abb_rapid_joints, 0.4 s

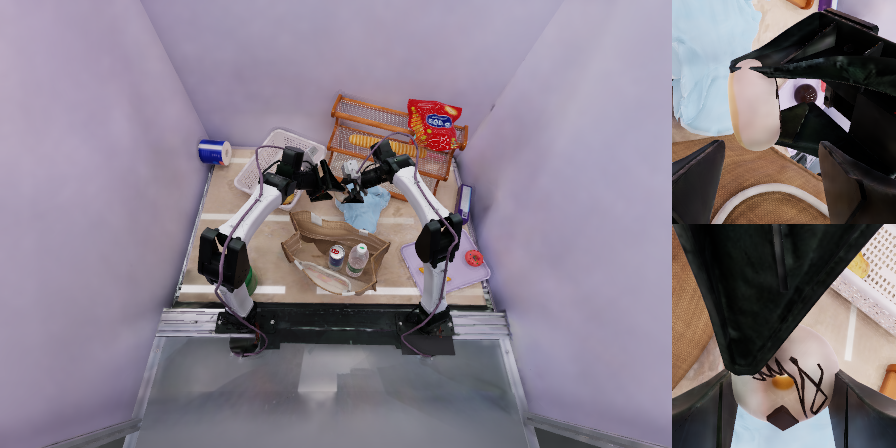R joints 22 124 118 -60 -59 -73, 408 -7 195, -11 88 -46, 96 21 18, 56. L joints -23 102 88 -25 36 -46, 392 21 226, 38 -77 -52, -7 -58 81, 63. Camera -108 49 967, 45 -4 -89, 0 -100 5
T_ROB_R: MoveAbsJ [21.7,123.6,118.4,-59.7,-59.3,-73.3], vmax, fine, tool0;
T_ROB_R: g_MoveTo 55.7;
T_ROB_L: MoveAbsJ [-22.7,102.3,88.2,-24.7,35.8,-46.1], vmax, fine, tool0;
T_ROB_L: g_MoveTo 63.4;

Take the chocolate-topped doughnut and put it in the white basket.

T_ROB_R: g_MoveTo 45.0;
T_ROB_L: MoveAbsJ [-23.7,105.1,88.1,-22.4,34.5,-47.4], vmax, fine, tool0;
T_ROB_L: g_MoveTo 63.1;
